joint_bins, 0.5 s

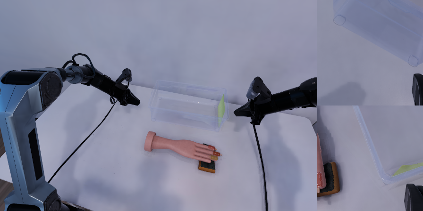R joints 0 124 -99 45 68 -92, 461 -164 133, 11 65 -75, 96 -25 -7, 0. L joints 11 124 -84 -56 64 96, 449 235 85, 21 -72 -66, -82 -50 27, 2. Camera 2 5 603, 65 19 -74, 28 -96 0

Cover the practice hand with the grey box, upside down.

115 168 114 175 124 97 0 131 163 107 94 133 162 0
